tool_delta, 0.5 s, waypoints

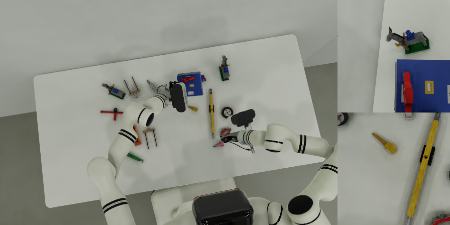R 231 1305 111, -32 94 12, 90 26 34, 29. L 34 1220 297, 41 78 47, 16 45 -88, 22. Camera 1385, -1 99 16, 100 1 0

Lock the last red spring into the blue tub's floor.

R453544526478502464501 L503502501500500499478
